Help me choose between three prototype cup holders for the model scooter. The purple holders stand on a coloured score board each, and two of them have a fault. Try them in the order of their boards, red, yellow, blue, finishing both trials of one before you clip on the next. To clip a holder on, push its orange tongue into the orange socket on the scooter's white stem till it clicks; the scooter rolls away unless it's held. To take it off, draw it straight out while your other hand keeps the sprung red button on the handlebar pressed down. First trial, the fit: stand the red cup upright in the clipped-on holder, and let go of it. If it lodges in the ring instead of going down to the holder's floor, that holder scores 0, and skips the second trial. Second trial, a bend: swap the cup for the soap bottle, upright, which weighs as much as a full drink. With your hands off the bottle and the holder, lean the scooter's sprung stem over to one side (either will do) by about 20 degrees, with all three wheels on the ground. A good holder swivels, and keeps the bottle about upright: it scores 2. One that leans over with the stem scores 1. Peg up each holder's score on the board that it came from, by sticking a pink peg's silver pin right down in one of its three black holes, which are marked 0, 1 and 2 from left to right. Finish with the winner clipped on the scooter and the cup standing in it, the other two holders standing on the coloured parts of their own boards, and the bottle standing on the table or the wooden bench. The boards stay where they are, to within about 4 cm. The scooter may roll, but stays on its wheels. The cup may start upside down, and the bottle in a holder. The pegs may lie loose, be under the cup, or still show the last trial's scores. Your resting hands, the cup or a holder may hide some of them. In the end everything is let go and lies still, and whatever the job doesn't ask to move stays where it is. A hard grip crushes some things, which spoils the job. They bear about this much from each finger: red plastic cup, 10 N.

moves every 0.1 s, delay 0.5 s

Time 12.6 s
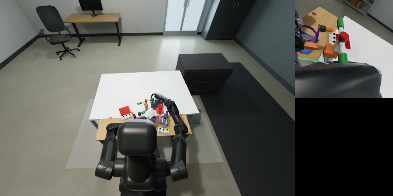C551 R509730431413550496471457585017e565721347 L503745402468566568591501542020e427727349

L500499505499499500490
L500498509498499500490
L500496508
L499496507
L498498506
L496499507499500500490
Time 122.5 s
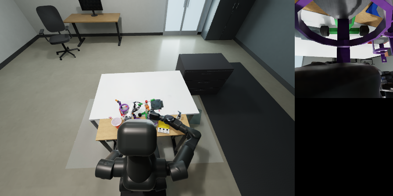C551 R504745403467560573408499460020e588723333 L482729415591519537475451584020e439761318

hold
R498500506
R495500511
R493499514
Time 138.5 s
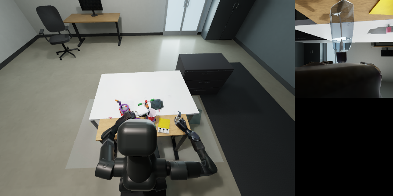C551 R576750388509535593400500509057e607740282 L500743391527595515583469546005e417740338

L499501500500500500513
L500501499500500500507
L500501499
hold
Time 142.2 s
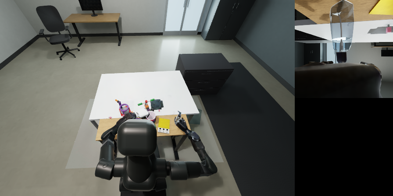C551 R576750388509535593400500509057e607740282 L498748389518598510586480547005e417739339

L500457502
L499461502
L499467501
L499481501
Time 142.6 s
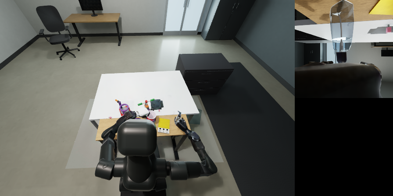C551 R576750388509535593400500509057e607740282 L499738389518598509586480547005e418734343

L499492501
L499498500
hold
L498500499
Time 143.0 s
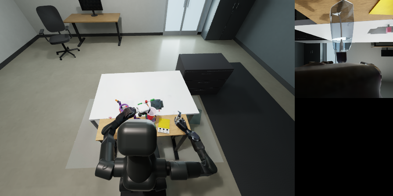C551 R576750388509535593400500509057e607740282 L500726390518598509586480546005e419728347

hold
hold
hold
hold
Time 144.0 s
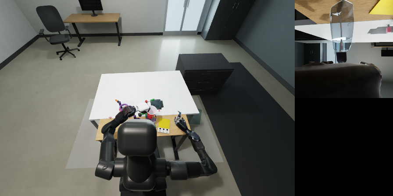C551 R578752389509536593401500510057e606741285 L497723388519598510586478546005e416726346

R497498506501499502460 L475500492501497500500
R497499502501498501460 L472499488
R499499501500499500463 L465498484501498499500
R499499501500500500480 L475499492
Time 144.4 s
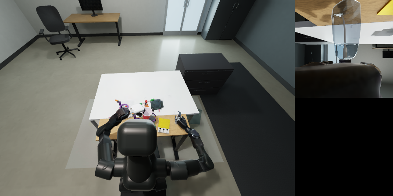C551 R579754396509536593400501510057e604742289 L485722383520597510585477547005e407727342

R499498501501500500481e495506500 L476502493501497499500
R500499501500500500481e494506500 L471504491500497498500
L463506489500495499500e468499467
L474506494500496500500e478498477
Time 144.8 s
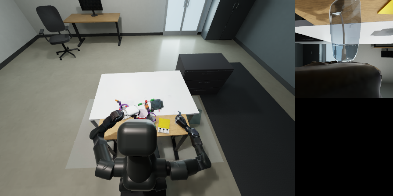C551 R579754397508536593400500509024e601744292 L474721379520597511584477550005e396726336

L475510496501496500500
L472513496501494499500
L465517495500492499500
L465520497500491499500
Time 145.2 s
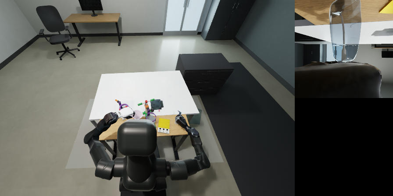C551 R579754398509536593400500509024e600745292 L462722376521597512580476554005e386727327

L466523499499491499500
L466525499499491500500
Re495505499 L466526501499490500500
Re495505499 L466526501499489500500
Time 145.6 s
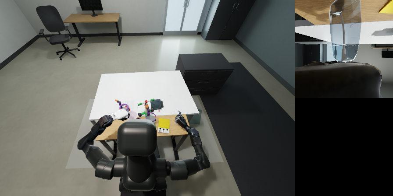C551 R579754398509536593400500509024e600746292 L452726374522596515576473560005e379728316

L467526500499490499500
L467526500500490499500
L466526501500490499500
L467526500499490499500
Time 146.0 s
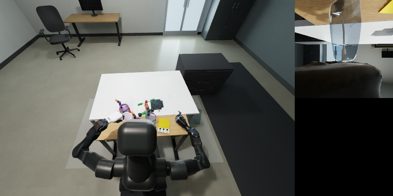C551 R579754398509536593400501509024e600746292 L439734375521596518567473569005e374731304

R500494500 L467526500499490500500
R501487500 L468526500499490500500
R502484500 L474523500499492499500
R505480501 L484524499500495499500
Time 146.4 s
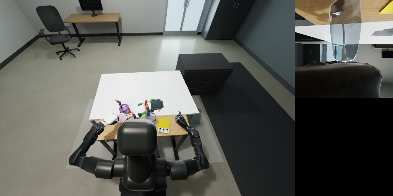C551 R579754398509536593400500509024e599747291 L429742376520596521559471576005e372734294

R505478502 L492526499e502505490
R505483502 L498523499e501502494
R505489502 L499518499
R504494502 L500509499500500500540
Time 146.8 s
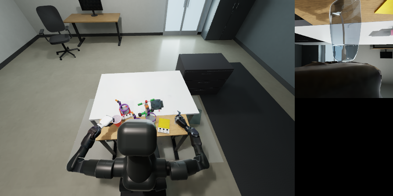C551 R577752397507537593400500507024e600746291 L416750377517596522548472583004e371736286

R503495502 L500504500500500500540
R503495502 L501502500500500500527
R503496501 L501501500500500500513
R501497501 L501501500500500500507
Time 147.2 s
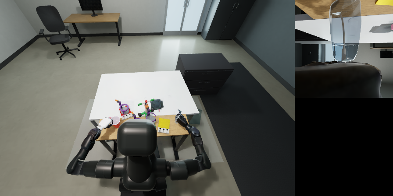C551 R578748397507537593400500508024e601744291 L414758377517596523546472584011e372737283

hold
hold
hold
L500494500
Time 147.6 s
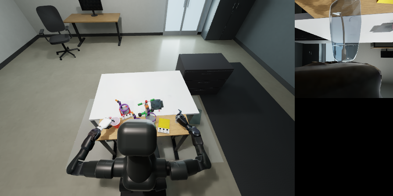C551 R579747398508536593400500508024e601744291 L414758377517596523546472584043e372737283

L500488500
L500485500
L499487501
L499490501
L499491501
L499490500e494489502
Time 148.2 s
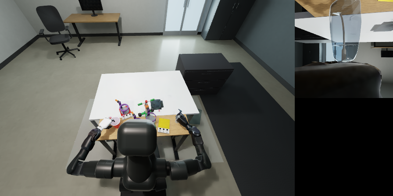C551 R579747398508536593400500508024e601744291 L415758376518596522546472584043e372737283

L499489500e493489502
L499490500
L500491501
L500494501
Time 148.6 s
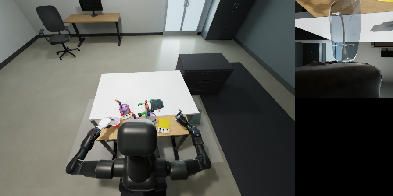C551 R579747398508536593400500509024e601744291 L415754377518596523546472584043e370735284

L500497500
hold
hold
hold
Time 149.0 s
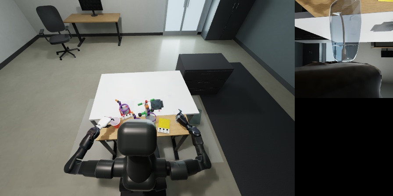C551 R579747398508536593400500509024e601744291 L414751377518596523546471584043e369733284

hold
hold
hold
R487492499500498500490
R475485497500497500490
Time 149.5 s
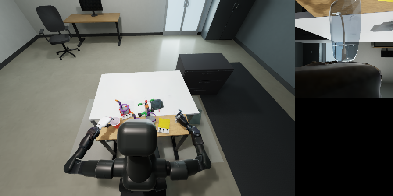C551 R579747398508536593400500509024e601744291 L415751377518596523546471584043e369733285

R478486497501496500490
R469482496501495500490
R457477496500494500490
R443467494501491500490
R443465495502491500490e504485521
R451469496502493500490e506482522
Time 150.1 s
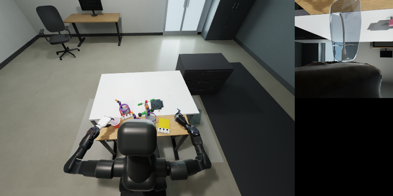C551 R572742397506536593400500506024e601744292 L414750377518596523546471584043e369732285

R460473496502494499490
R467475498502495499490
R475483498501496500490e504483516
R473485498501494500490e505481518
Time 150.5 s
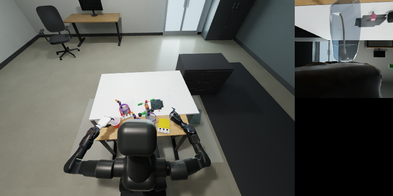C551 R552733396497537593400499497024e602742297 L414750377518596523546471584043e369732285

R470485498501493498490
R466481499502493500490
R473485499501495501490e499484519
R469492498501492501490e498482521
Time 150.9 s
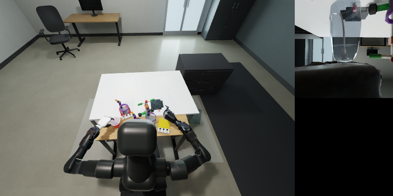C551 R542726396493536593400499492024e602737303 L414750377518596523546471584043e369732285

R467493499502489498490
R466491501502489499490
R473493501501492500490
R475497500500492501490e493490517
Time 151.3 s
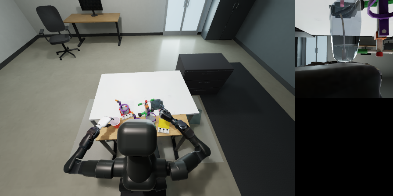C551 R531721395485536592401499485024e602733310 L414750377518596523546471584043e369732285

R477500500500492501490e494488516
R481499501501493499490
R485496502501495500490
R486498500500495501490
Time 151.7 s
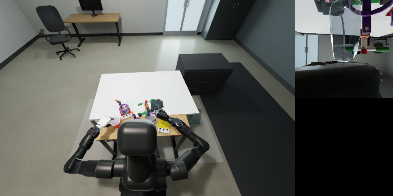C551 R520719395475535590404501473024e600728317 L414750377518596523546471584043e369732285

R487500499500495501490
R489501500500496500490e497493508
R490500500500497500490e498491508
R492499501500497500490
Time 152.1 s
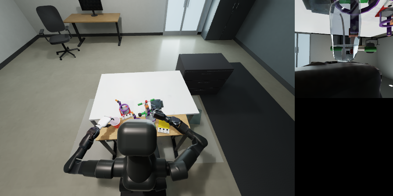C551 R513719396468535588406501465024e597726322 L414750377518596523546471584043e369732285

R493498501
R495499501
R497501500
R498501500
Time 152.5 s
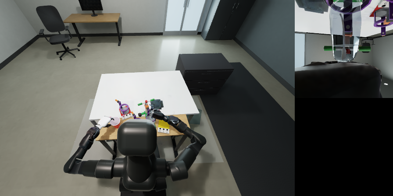C551 R508720395463536586408501460024e596725325 L414750377518596523546471584043e369732285

hold
hold
hold
hold
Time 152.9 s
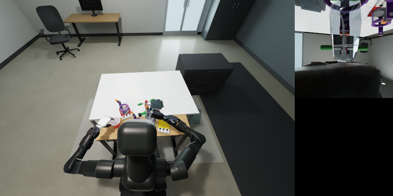C551 R507719395462536585409501459024e595724326 L414750377518596523546471584043e369732285

hold
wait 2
R499506499
R499511497
R499518497
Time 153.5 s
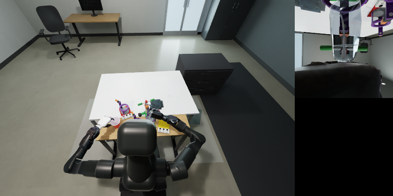C551 R507720396462536585409501459024e595724326 L414750377518596523546471584043e369732285

R500523498
R499532498499499500490
R500538498
R499539498
R499537498
R499527497
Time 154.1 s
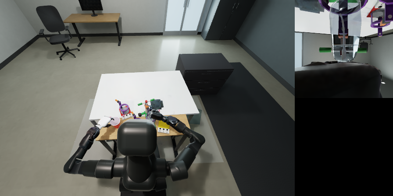C551 R506724395461535585409501459024e594727325 L414750377518596523546471584044e369732285

R499520497
R499511498500499500540
R499505498500499500540
R500502498500500500530
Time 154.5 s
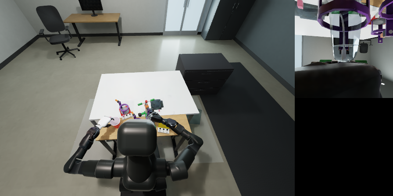C551 R507736395461535586409501459024e592733323 L414750377518596523546471584044e369732285

R500504498499500499509
R500504499499500499505
R500505499
R501504499
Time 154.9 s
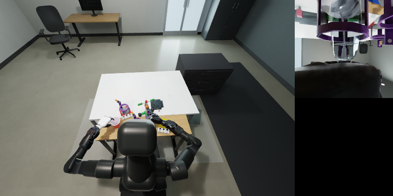C551 R506740395461534585409500458052e591735322 L414750377518596523546471584044e369732285

R500504499
R503498490
R506493483
R509492482
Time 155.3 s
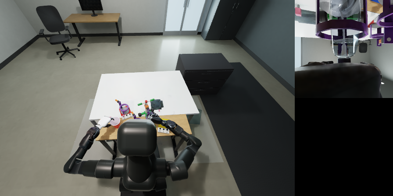C551 R506740395461534585409500458057e591735322 L414750377518596523546471584044e369732285

R509496490
R509489490
R510480487
R508484490
R506494497
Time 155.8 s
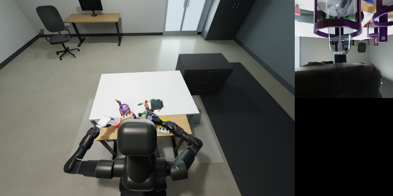C551 R506737390460534585410501457057e593734320 L414750377518596523546471584044e369732285

R504500501
R503501501
R502501501
R502501501
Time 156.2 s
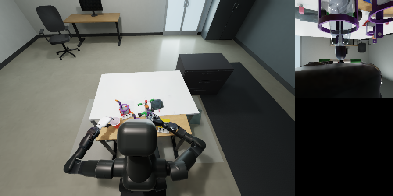C551 R508732385459533585410501457057e597732318 L414750377518596523546471584044e369732285

R502501501
hold
hold
hold
R500498501496502502490
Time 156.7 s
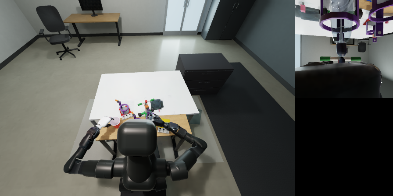C551 R509732385460534585410501457057e598731317 L414750377518596523546471584044e369732285

R500496503493505504490
R499492503490508505500
R498491502487509507500
R496489501486509508500
R495489501486510508500
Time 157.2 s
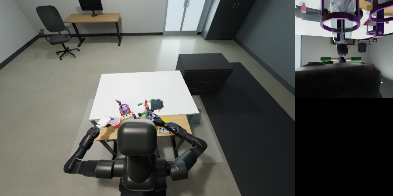C551 R510732386461536585409499459056e598731317 L414750377518596523546471584044e369732285

R494489502487510508500
R493488502487509508500
R494488504487509508500e490496515
R494486506488509508500e488494517
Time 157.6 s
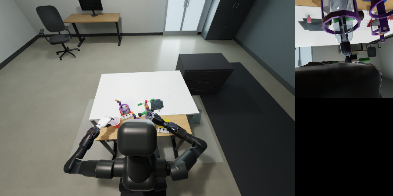C551 R511730388471551581404482477053e597732318 L414750377518596523546471584044e369732285

R494485510488510508500
R493486512487510509500
R493484514488509509500
R494485516488509509500
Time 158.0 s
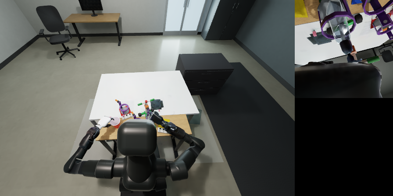C551 R511729390477563574405470496053e594733320 L414750377518596523546471584044e369732285

R495487521488510509500
R495488524487511509500
R495489526487511508500
R495488527488510508500
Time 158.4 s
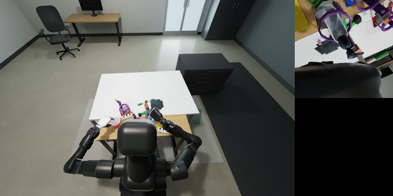C551 R511726394481575563409462517053e589732326 L414750377518596523546471584044e369732285

R495489528487510509500
R496490529487511509500
R496489529487511508500
R495489528487510508500
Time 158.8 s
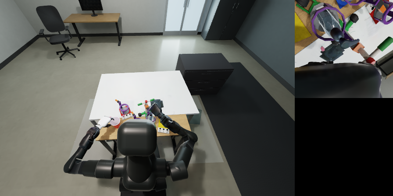C551 R512724402481584550418458540053e582730334 L414750377518596523546471584044e369732285

R494489527488510508500
R495490523490508507500
R494491518492506506500
R495493511496504503500e484494507
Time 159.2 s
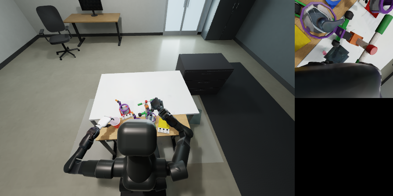C551 R514723413478591536431460560053e574725341 L414750377518596523546471584044e369732285

R495494509497503503500e485495506
R495496508496503503500
R496497509495503502500
R496495508496503502500
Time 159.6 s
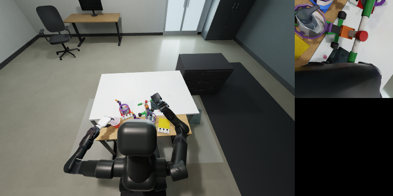C551 R514721422473593524443465574053e566720347 L414750377518596523546471584044e369732285

R496495508497503503500
R496495508496503503500
R497496507497502503500
R497495504
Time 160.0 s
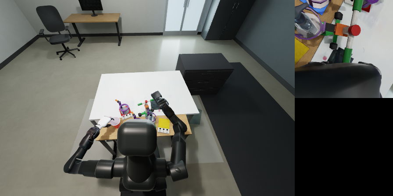C551 R514721426472594520448468579053e562717349 L414750377518596523546471584044e369732285

R497496502
R496497501
R496498501
R497498501
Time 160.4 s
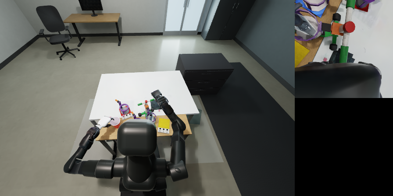C551 R514721428470594516451470582053e560715350 L414750377518596523546471584044e369732285

R497498501
R498498500
R498498500
hold
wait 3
